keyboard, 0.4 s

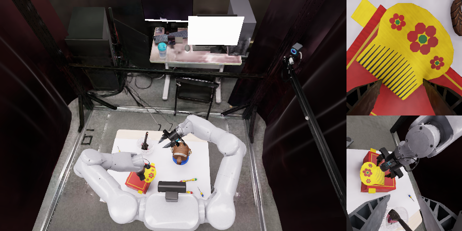R -84 1135 507, -77 58 -28, -64 -66 39, 39. L -239 1387 392, 0 100 0, 33 0 -94, 58. Camera 1518, -1 84 54, 100 1 0

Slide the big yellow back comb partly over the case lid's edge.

L> a14 r44 s1 i1 q1 l3 x1
